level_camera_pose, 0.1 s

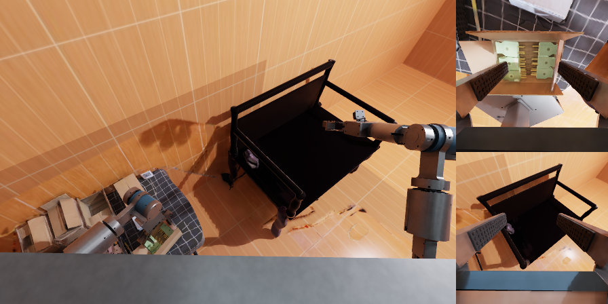R 407 581 580, 0 65 76, 100 1 -1, 93. L -292 970 299, 1 100 0, 60 0 80, 91. Base. Camera 1049, 0 79 61, 100 0 0
R602645395500565576600501499093 L427742325501600500560500580091 B500500500

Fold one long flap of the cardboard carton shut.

L426744323501600500560500580093
